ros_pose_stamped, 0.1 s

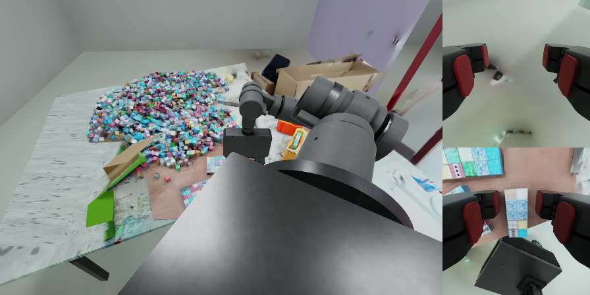R 331 -582 27, -1 0 -100, -87 -49 1, 78. L 709 426 -12, 75 2 -67, 0 -100 -3, 106. Base. Head -59 46. Camera 106 -48 816, 37 -59 -71, -85 -53 -1
right_pose: {position: {x: 0.3307, y: -0.5822, z: 0.0270}, orientation: {x: 0.864, y: -0.504, z: -0.002, w: 0.002}}
right_gripper: {position: 0.0776}
left_pose: {position: {x: 0.7092, y: 0.4261, z: -0.0115}, orientation: {x: -0.913, y: 0.006, z: -0.409, w: 0.015}}
left_gripper: {position: 0.1060}
base: {forward: 0.0000, left: 0.0000, turn_left: 0.000}
head: {pan: -1.023, tilt: 0.799}

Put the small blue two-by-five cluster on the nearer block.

right_pose: {position: {x: 0.3308, y: -0.5820, z: 0.0232}, orientation: {x: 0.863, y: -0.505, z: -0.001, w: 0.002}}
right_gripper: {position: 0.0719}
left_pose: {position: {x: 0.7093, y: 0.4260, z: -0.0115}, orientation: {x: -0.913, y: 0.006, z: -0.408, w: 0.015}}
base: {forward: 0.0000, left: 0.0000, turn_left: 0.001}
head: {pan: -1.022, tilt: 0.799}
